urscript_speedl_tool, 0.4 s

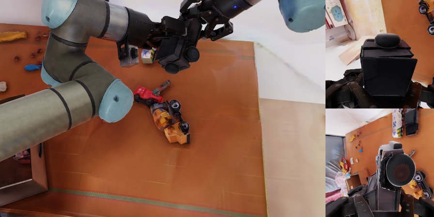R 32 502 536, -71 71 6, 70 71 -13, 59. L 15 511 515, 75 60 28, -66 69 31, 77. Camera 856, -5 85 53, 100 5 0

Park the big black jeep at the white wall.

speedl(in_tool([0.000, 0.000, 0.000, 0.00, 0.00, 0.00]), a=5) # right
rq_move(38) # right
speedl(in_tool([0.000, 0.000, 0.000, 0.00, 0.00, 0.00]), a=5) # left
rq_move(149) # left
